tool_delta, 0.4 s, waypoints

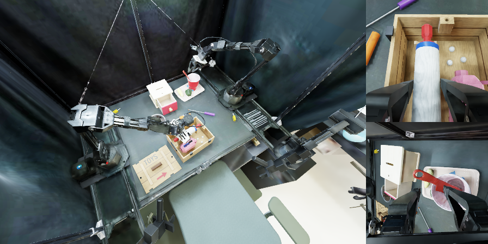R 55 663 847, -63 77 -5, 61 53 59, 45. L 18 762 390, 47 82 34, 58 0 -81, 39. Camera 837, 0 85 52, 100 0 0

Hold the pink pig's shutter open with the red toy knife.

R505495499501502397501 L492497504500499500461
